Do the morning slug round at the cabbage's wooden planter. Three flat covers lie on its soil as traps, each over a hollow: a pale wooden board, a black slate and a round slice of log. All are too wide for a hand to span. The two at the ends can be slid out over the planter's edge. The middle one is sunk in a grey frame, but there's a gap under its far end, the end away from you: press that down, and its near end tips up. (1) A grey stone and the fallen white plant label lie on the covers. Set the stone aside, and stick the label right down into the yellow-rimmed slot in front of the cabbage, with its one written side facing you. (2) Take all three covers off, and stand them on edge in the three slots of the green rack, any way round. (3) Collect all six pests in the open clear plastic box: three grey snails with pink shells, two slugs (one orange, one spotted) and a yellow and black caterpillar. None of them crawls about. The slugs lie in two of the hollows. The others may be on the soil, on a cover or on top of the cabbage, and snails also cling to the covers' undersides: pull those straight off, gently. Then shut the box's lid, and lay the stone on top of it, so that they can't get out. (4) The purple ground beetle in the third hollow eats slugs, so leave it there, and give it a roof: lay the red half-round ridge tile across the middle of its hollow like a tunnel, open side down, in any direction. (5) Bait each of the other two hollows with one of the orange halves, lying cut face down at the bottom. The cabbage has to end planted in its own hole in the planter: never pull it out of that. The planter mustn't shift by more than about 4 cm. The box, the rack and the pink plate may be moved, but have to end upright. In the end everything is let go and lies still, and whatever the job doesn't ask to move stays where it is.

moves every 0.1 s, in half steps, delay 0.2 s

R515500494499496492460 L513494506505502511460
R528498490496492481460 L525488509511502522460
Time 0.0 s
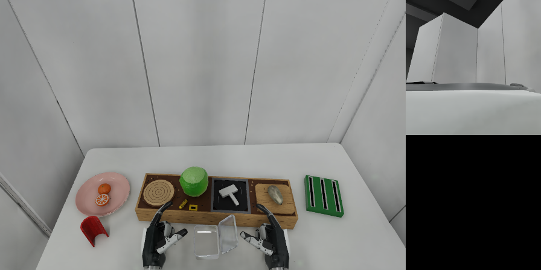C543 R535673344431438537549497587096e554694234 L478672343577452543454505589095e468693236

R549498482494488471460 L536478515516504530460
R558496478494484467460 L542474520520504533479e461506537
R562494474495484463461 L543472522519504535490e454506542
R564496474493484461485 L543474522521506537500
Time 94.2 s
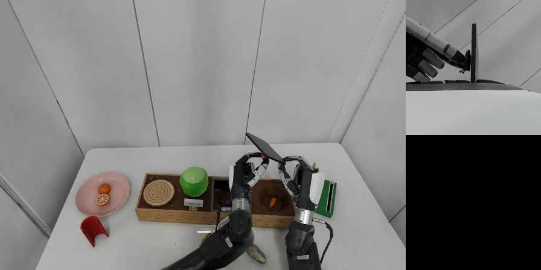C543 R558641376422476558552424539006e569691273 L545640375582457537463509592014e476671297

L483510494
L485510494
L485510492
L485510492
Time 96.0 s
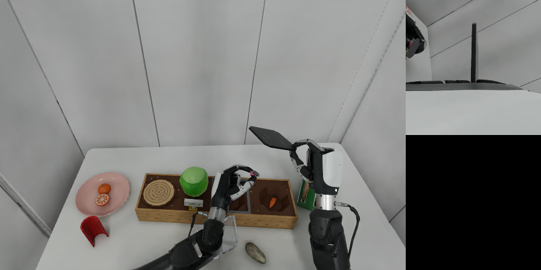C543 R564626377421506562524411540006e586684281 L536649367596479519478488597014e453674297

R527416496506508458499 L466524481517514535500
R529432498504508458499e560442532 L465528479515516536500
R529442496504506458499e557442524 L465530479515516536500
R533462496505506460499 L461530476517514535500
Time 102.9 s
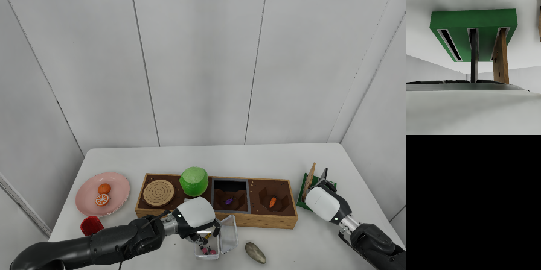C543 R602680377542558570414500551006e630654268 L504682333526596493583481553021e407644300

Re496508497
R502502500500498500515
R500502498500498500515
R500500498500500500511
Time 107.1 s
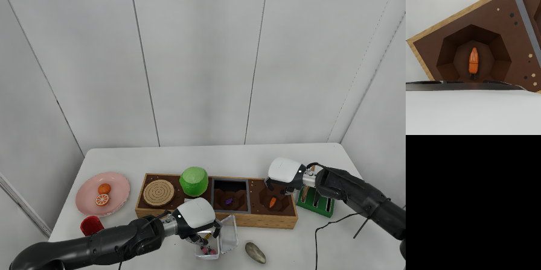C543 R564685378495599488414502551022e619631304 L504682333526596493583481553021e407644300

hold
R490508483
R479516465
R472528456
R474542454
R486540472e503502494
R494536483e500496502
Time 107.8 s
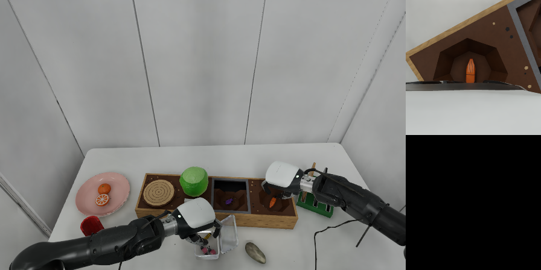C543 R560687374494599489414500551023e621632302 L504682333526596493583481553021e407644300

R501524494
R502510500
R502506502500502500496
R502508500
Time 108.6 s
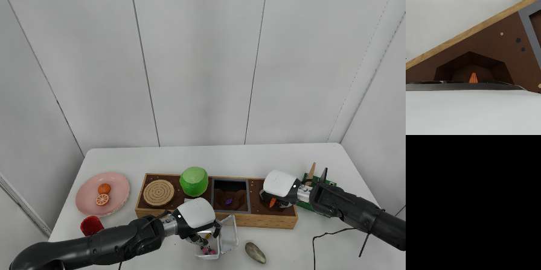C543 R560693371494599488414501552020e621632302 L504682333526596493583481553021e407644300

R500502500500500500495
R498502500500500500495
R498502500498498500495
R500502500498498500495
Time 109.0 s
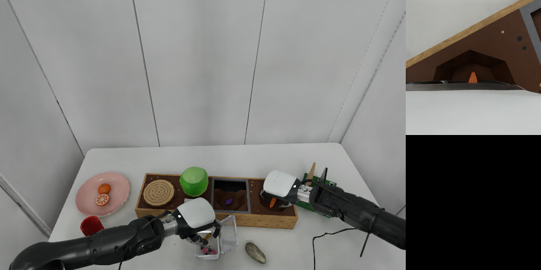C543 R560693371494599489414501552013e621631302 L504682333526596493583481553021e407644300

R500486498500500500505
R498470498
R498450498
R499432504
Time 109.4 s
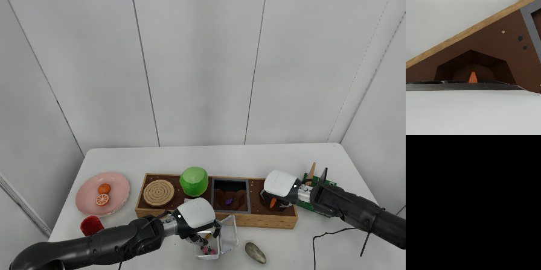C543 R560693371494599488414501552013e621630302 L504682333526596493583481553021e407644300

R499432504
R498442502
R498468500e502470502
R498486500e499480504
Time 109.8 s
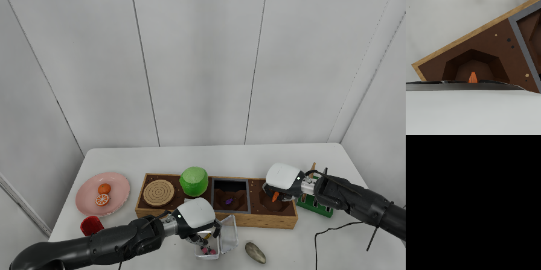C543 R560683371493599488415501553013e623625302 L504682333526596493583481553021e407644300

hold
hold
hold
hold
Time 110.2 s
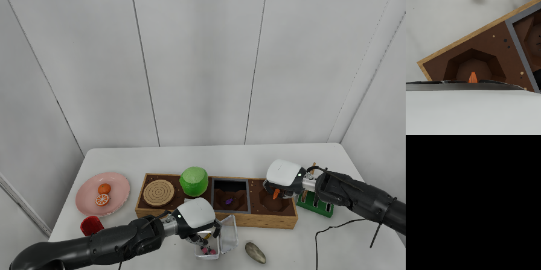C543 R560680371494599488415501552013e623622302 L504682333526596493583481553021e407644299

hold
R485486494500496498500 L469500502509496507540
R469474488501494496500 L441498502514494514540
R469472488503494496500 L439498502512494516540
R460464484503494494500 L435500501512492516523e465498463
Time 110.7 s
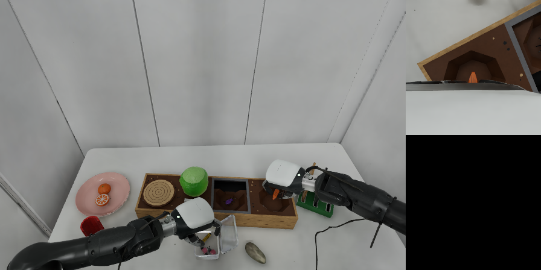C543 R559679370495599488414502551013e623621302 L501681333524597497583481553047e405643298

R450458479503492492500 L429500502516492518513e464506455
R440452478505490495500 L428502498514492516500
R431458474505492497500 L426506494514492518500
R427468472504496499500 L424504498516492518500
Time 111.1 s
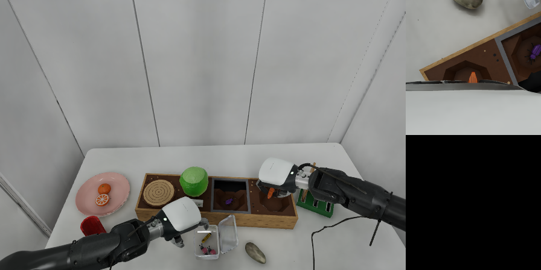C543 R552672367500599489413505548013e621617304 L489680334513599508582485555076e399641292

R422472467504494501500 L423500500516492518500e465502447
R447482477 L448502499508494513500e480518457
R448492479502498502500 L450506493507494511500
R441500476501504504500 L443508492510494514500
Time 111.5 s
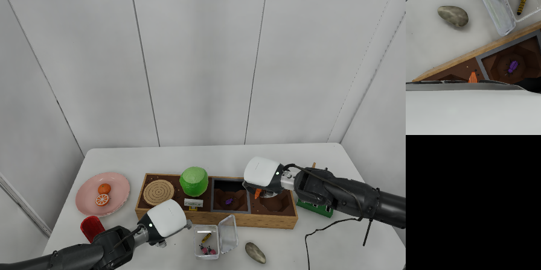C543 R540666362500600492411504546013e617616309 L476680334501598519582488557076e392639285

R424502465501504506500 L430504494514492518500
R442502470 L450504497508494513500e485512460
R445510472501502506500e467554518 L450502497508494513500e486516456
R443516476501508508500e457586516 L444504496512492514500
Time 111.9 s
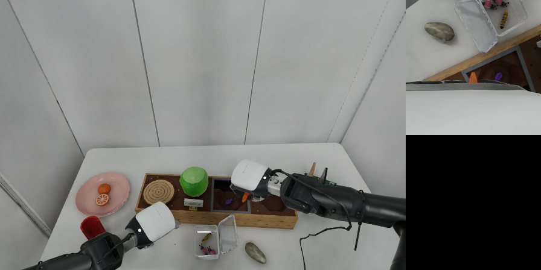C543 R530665358497600493413501549013e612619313 L467680334491596527580491559076e388639278

R424526463496510514500 L432508493512492516500
R444524464495502509500 L452508494507494511500
R446530466492506515500 L448504495508494513500e488502458
R449538475494514515500e427642472 L440500498514494516500e487504450
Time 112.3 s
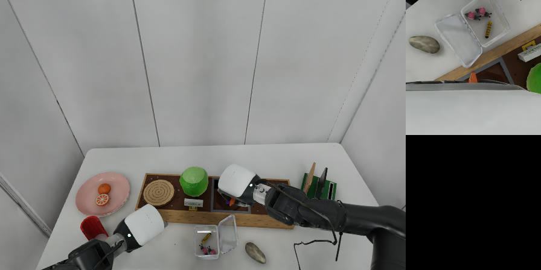C543 R520667355493600496415496553013e603633315 L457680334481592533579494561076e385639270

R432546466491516521500e406656461 L430506494514492518500
R432562454485516522500 L423512489511492520500
R439562459485518522500 L420508493513492520500
R450556467487518518500 L422504495514490518500e487490444
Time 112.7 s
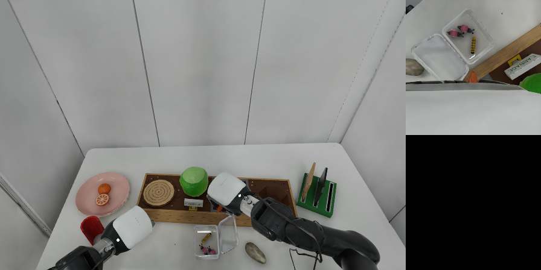C543 R510672352483599497422489561013e590656311 L446679335471586542577495564076e383638262

R455564472488516516500e433592426 L422506495514490518500e490496442
R463566477488514514500 L426510492512492518500
R468564480488512513500 L433516489508492515500
R480544485493508507500e460550440 L453510492505494511500
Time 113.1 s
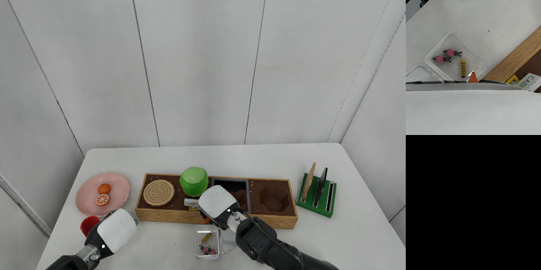C543 R501681347471596495431483570013e577674300 L433677336459576551574496567076e380636253

R489532490495504503500e465542445 L462506495505496509500e500508470
R495526493 L466502497507496509500e502514470
R500524498 L468508496505496507500
R502520500e479522465 L477514493501498504500
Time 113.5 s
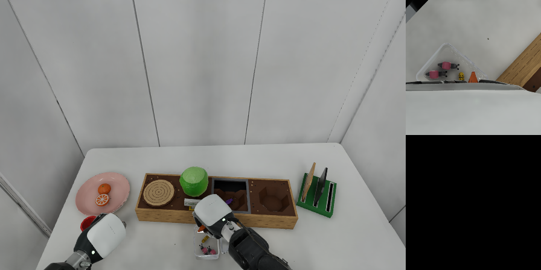C543 R498689345467594493435482574013e571683290 L424677335451569553572498569076e379634247

R500516500e471524460 L480506495501498504500
R498516498 L482502500503498505500e504514482
R498516498 L482498502505498505500e505516480
R500514500e478514471 L484506498
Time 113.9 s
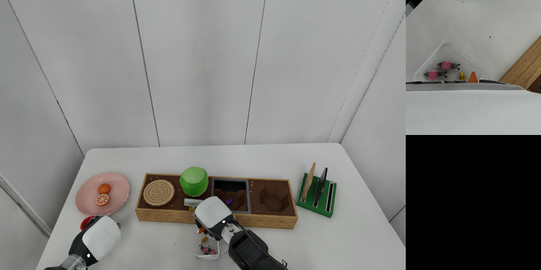C543 R498691345466594493435482574013e568686285 L419679334448566554571499570076e379635244

R500512500e474516468 L487510494500498502500
R498510498 L490506497
R500508498 L496502499e503510492
R500504500 Le503510494
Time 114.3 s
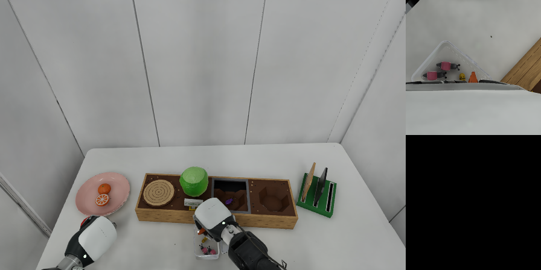C543 R498693345466594493435482574013e565688281 L417679334446564554570499571076e380636242

hold
L500504498
hold
hold
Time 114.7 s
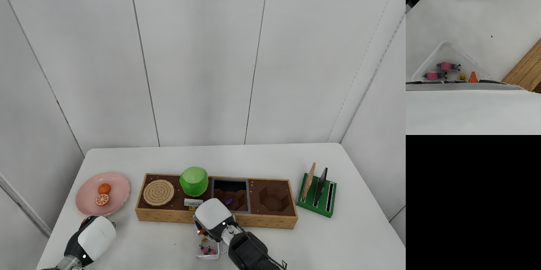C543 R498693345466594493435482574013e564688280 L416678335446564554570499571076e380637241

hold
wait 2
R503510494500500500490 L486506514
R506518489 L470512528
R506522485 L468524530
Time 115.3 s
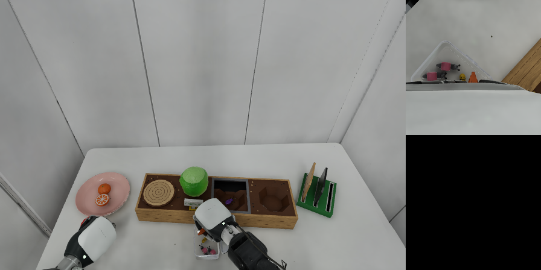C543 R498694345466594493436483574013e564689280 L416679335446564554570499571076e380637241

R506524483e499514466 L476532525
R506516489500500500515e498510473 L492524515502500500460
R503508494498500502515 L499512506500500500460
R500500498500500500511 L504500503500500498460
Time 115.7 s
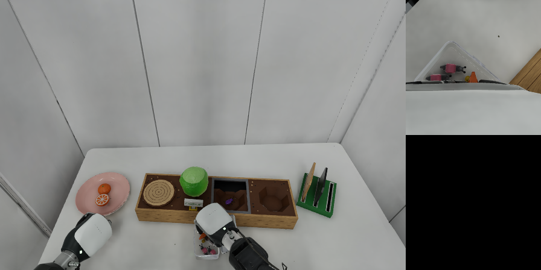C543 R499698342467594492435483574013e565690276 L410683339445563554570500572069e381639242

R500496502502500500505 L504500501500502498460
R498496500 L502500500500500498460
L502498500500500498460
hold
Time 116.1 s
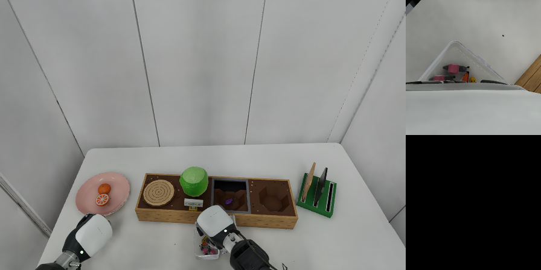C543 R499699342466594492436484575016e564691274 L411684339445563555570500571057e381640242

hold
R498478500
R498460500
R498438502
R497428504 Le505510497
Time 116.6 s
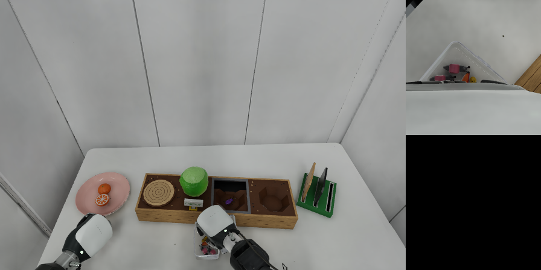C543 R500697341467594492436484575017e564690275 L411684340445563555570499571057e381640242

R501432504 Le505510495
R506440503
R506464503 L500486498
R502482502e489498505 L500466500
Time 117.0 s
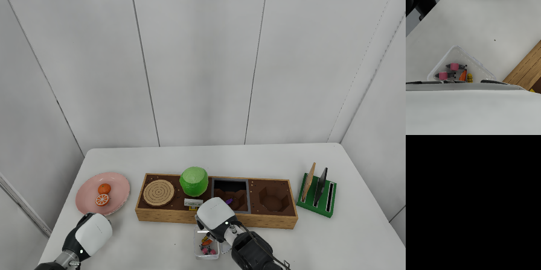C543 R500687342467594492435484575017e562688281 L411684340445563555570499571057e381640242

R500496500e490500497 L500454502
L498452502
L498458502
L498464502
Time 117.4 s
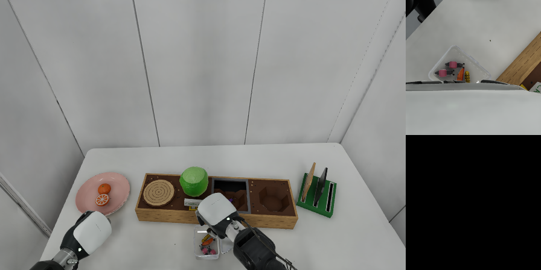C543 R500683342466594493435482574017e561687283 L411679339446565554570499571057e380638242

L495476503
L496480501
L498482502
L500480502
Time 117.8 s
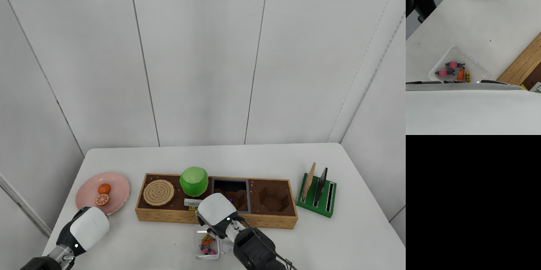C543 R500683342466594493436482574017e560687283 L411674339446564554570499571057e379634242

L500480502
L498478502
L498480502
L498488502
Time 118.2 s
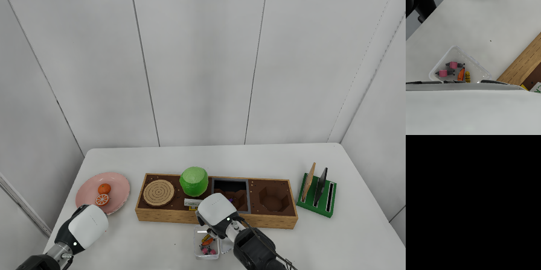C543 R500683342466594493436482574017e560687283 L411671339446564554570499571057e379632242

L498494502
hold
hold
L500496502
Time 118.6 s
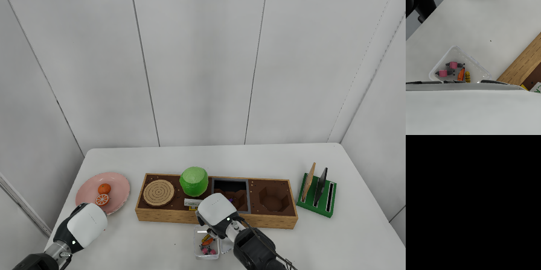C543 R500683342466594493436482574017e560687284 L411670339446564555570499571057e378630242

L498496502
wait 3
R493480509489496507540 L512490502508506501490
R485458520478494513540 L524482503514514498490
R483438538473494519540 L538474505523522495490
R490432547475494517523 L542474504525524495490
R493436550474496515513 L544474502527526494490
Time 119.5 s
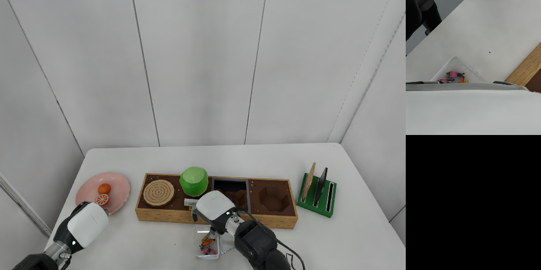C543 R497679341460589479433487573056e561683290 L414666340450560563575494566057e378631242

R492436547472496516505 L546474504527526494490
R490436547469496518500 L548470505527526494490
R488436547469496518500 L554466507527528496490e516554498
R488438545469496518500 L561458510529530496490e519558507
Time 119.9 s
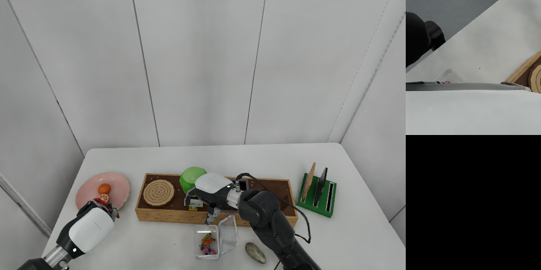C543 R493667347451577459429493570070e565671306 L423660341465548581586481548057e379634240

R486438543469494518500 L567458511527528496490
R486440543469494520500 L573454512527530498490
R484440540467494520500e500432542 L579444515529532498490
R482440540467494520500e502426543 L578440517530532500490
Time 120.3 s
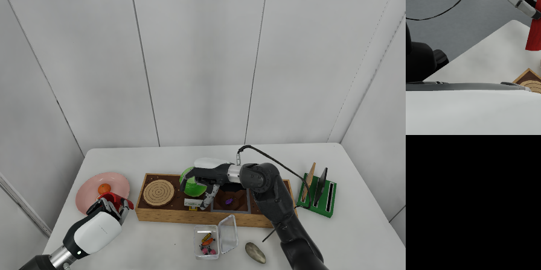C543 R490656353445559441426498567070e562660315 L435653342483533593593473526057e382642242

R486442544470496516500 L578440517530532500490
R488442547470496516500 L575444514528532502490
R482440540467494518500 L571444516528532502490
R479440534469492518500e482416530 L565448515528534504490e523522570
